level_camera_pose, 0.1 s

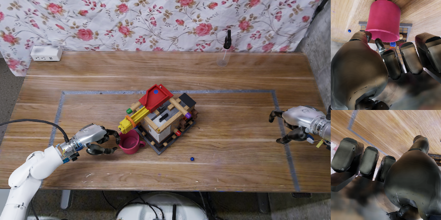R 376 773 352, -26 97 -1, 8 1 -100, 61, tips -4 -137 242, -5 -212 242, 9 -150 145, 31 -152 139, 49 -153 126. L -191 943 366, 70 71 -11, 26 -11 96, 12, tips -30 160 222, -29 180 219, -17 159 128, 3 163 122, 21 171 111. Camera 1041, 0 87 49, 100 0 0
R594693338474597499508501400061t500500500i500500500m500500500r500500500l500500500 L452736342570571489526489596012t500500500i500500500m500500500r500500500l500500500

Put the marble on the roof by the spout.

R586700337473596499508501400029t504487498i505516499 L445730342567574492524489596014
